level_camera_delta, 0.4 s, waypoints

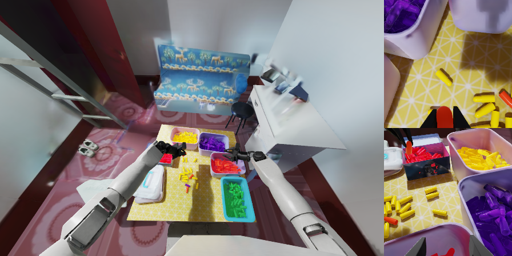R 231 773 398, -87 34 34, 38 5 92, 35. L -52 807 412, 70 70 15, 13 7 -99, 13. Base. Camera 1003, 0 78 63, 100 0 0

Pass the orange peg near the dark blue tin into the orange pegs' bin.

R466502501506467512501 L534483489501505467495 B500500500
